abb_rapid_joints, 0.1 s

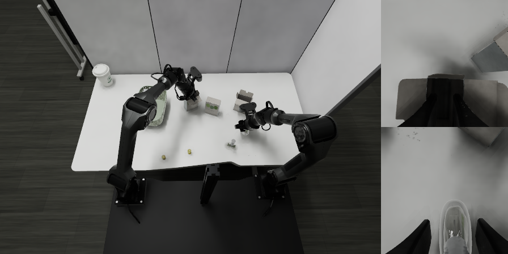R joints 16 92 -35 -16 15 18, 286 -237 50, 37 6 -93, 18 -98 0, 43. L joints -25 129 -106 -17 52 42, 446 20 106, 19 -37 -91, -88 -48 1, 15. Camera -197 49 934, 48 -1 -88, -3 -100 -1
T_ROB_R: MoveAbsJ [16.4,91.9,-35.3,-16.4,15.3,18.2], vmax, fine, tool0;
T_ROB_R: g_MoveTo 42.9;
T_ROB_L: MoveAbsJ [-25.3,128.6,-106.2,-17.1,52.3,41.9], vmax, fine, tool0;
T_ROB_L: g_MoveTo 14.6;

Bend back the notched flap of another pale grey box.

T_ROB_R: MoveAbsJ [15.7,91.7,-35.6,-14.2,15.9,15.1], vmax, fine, tool0;
T_ROB_R: g_MoveTo 20.4;
T_ROB_L: MoveAbsJ [-25.1,129.2,-107.9,-16.5,53.0,41.6], vmax, fine, tool0;
T_ROB_L: g_MoveTo 17.3;
